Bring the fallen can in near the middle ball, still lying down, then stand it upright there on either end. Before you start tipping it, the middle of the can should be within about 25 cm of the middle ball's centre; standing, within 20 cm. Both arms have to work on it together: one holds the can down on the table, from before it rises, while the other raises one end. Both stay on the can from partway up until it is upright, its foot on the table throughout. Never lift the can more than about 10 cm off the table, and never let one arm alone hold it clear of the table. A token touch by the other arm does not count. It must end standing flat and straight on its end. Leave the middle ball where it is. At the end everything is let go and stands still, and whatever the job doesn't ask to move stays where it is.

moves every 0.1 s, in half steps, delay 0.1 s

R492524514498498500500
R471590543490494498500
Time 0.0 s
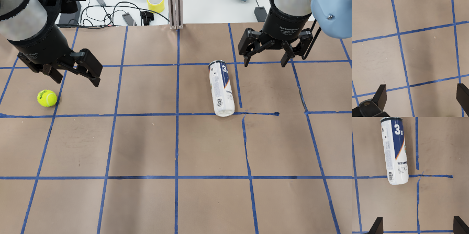C564 R550619342497600498600502497087 L440606323506600505599494484088

R442676576480490497500
R415758594472484495500
R424724578476486497500
R420742566476486497500
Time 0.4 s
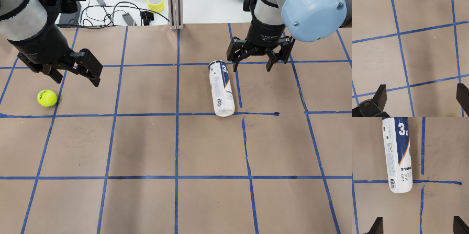C564 R545636349499600491600501500087 L440606323506600505599494484088

R431706546480488497500
R449652529486492496500
R466598517490494498500
R480554509
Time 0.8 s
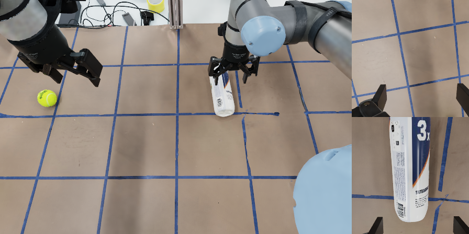C564 R537661356501598482600500505087 L440606323506600505599494484088

R490526504
R494512502
R496506502
hold
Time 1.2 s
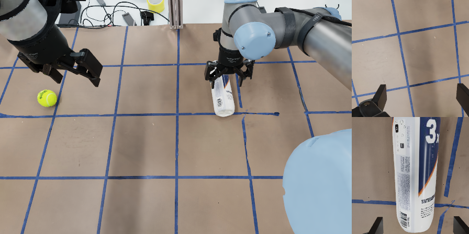C564 R535665356501598480600500506087 L440606323506600505599494484088

hold
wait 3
R502510498 L498506498498498498500
R502522496 L496510494496494498500
R502534496 L494516492494492496500
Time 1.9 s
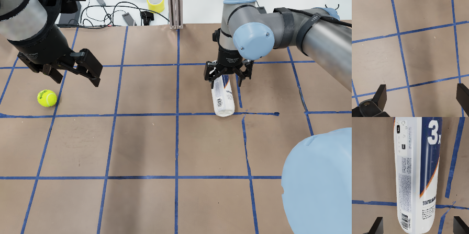C564 R535666357501598481600500507087 L440607323507600505599494484088

R502538494 L492516490494490496500
R502544494 L492518490492490496500
R502546494 L490518490492488496500
R502548494 L490520490492488496500
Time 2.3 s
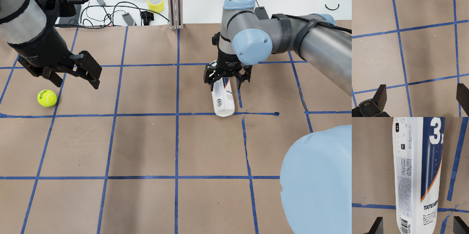C564 R535670356501598481600500507087 L439608322508600502599493488088

R504546494 L492520490492490496500
R504546492 L492520490492490496500
R504548492 L492520490492490496500
R504548490 L490520488492488496500
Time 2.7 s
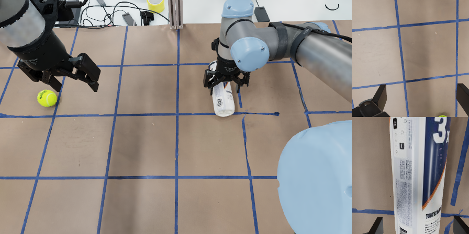C564 R535675356501598481600500507087 L438611321509600499599491492088

R504546492 L490520490492488496500
R504544490 L490520490492488496500
R504544490 L492520490492490494500
R504540492 L492520490492490494500
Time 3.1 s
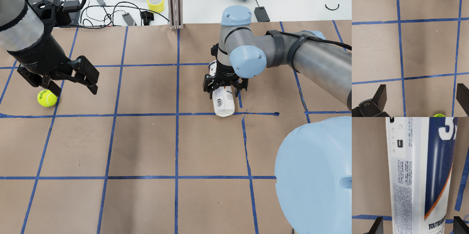C564 R535681355501598481600500507087 L437613320511599497599489497088

R502536492 L492520490492490494500
R502528494 L492520490492490496500
R502522494 L492520490492488496500
R502516496 L490520490492488496500
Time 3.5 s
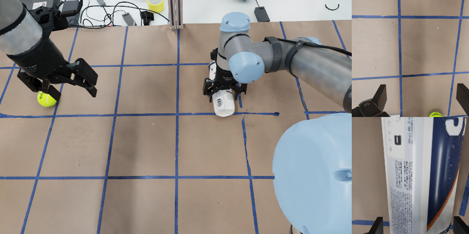C564 R535685354501598481600500507087 L436615319513599494599487502088

R502512496 L490520490492488496500
R502510496500502500460 L490520490492488496500
R502506498500502500460 L492520490492490496500
R502504498500502500460 L492520490492490496500
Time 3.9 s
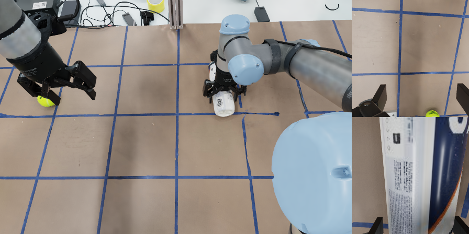C564 R535686354501598481600500507087 L435617317515598491599486507088

R502504498 L492520490494490496500
R502500496496500498460 L492520490494488496500
R502496496492500498460 L492520488492488494500
R494494486488496498460 L490520488492488494500
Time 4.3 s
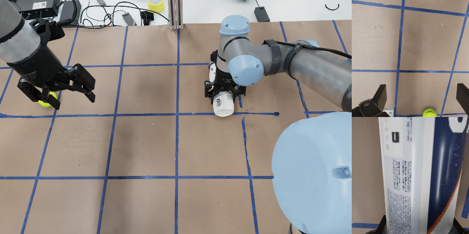C564 R535686354501598481600500506074 L434620316517598489598484511088

R485492478486492498490 L490520488492486494500
R477492473484490498490 L488522486490486494500
R471492469488488498490 L488522486490486494500
R467494467490486498490 L490522488490488494500
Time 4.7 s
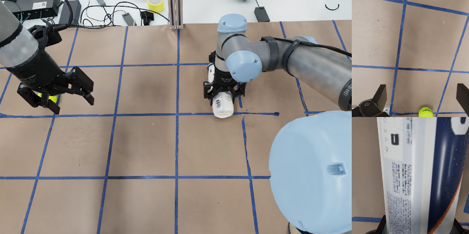C564 R534686352502597475600500508074 L433622315520597487597483517088

R465496467494484498490 L490522488492488494500
R469498469496486500490 L492520490492490496500
R469498469498486500490 L492520490492488496500
R469498467500486500490 L492520490492488496500
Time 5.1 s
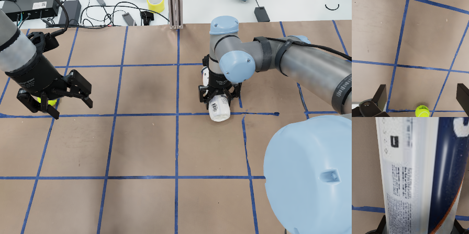C564 R530686348504596472599500514074 L431625313523596484596481523088

R467496467500486500490 L490522488492488496500
R469496471500486500490 L490520490492490496500
R467496469500486500490 L490520490492490496500
R467496469500486500490 L492520490492488496500
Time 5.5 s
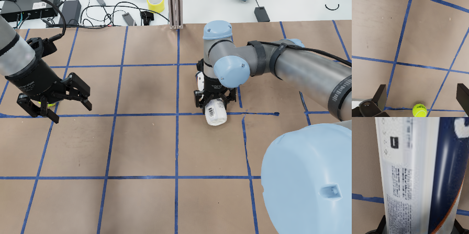C564 R526686344505596472598500519074 L430627312525595482594481528088

R467496467500484500490 L492520490492488496500
R469496471500486500490 L492518490492488496500
R469496469500486500490 L492520490492488496500
R469496469500486500490 L492520490492488494500
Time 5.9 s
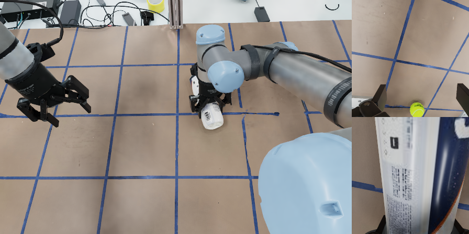C564 R522686340507596472597500525074 L429630311527594480592480533088

R467496467500486500490 L490520488492488494500
R469496471500486500490 L492518490492490494500
R469496469500486498490 L492520490492490496500
R467496469500486498490 L492520490492490496500
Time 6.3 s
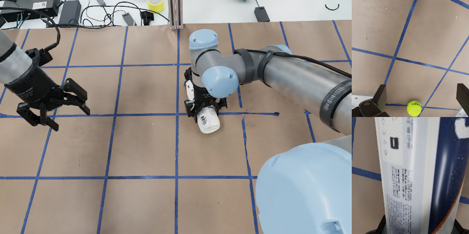C564 R519686336508596472595500530074 L428632310530593478590479537088

R467496467500484498490 L490520490492488496500
R469496471500486500490 L492518490492490496500
R469496469500486500490 L490520490492488496500
R467496469500486500490 L492520490492488496500
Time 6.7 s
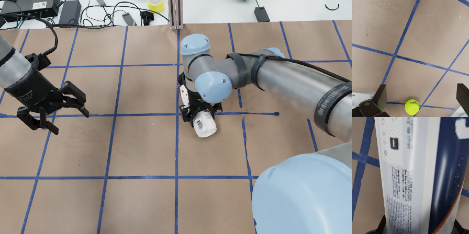C564 R515686332511596473593500536074 L427634309532592477588479542088

R467496467500484500490 L490520490492488494500
R469496471500486500490 L492518490494490496500
R469496469500486500490 L492520490492490494500
R469496469500486500490 L492520490492490496500
